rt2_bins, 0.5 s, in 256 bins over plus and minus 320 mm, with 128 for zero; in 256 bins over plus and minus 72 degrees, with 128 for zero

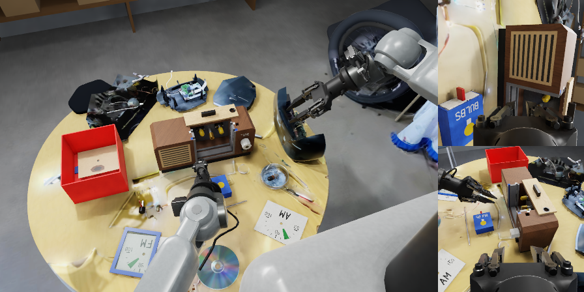R 527 -214 225, 22 66 -72, 96 -29 3, 47. L 535 62 98, 84 -21 -50, 51 2 86, 20. Camera -6 195 891, 58 -20 -79, -33 -94 0

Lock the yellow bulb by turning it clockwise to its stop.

0 128 128 128 128 128 128 124 137 107 131 137 88 124 199
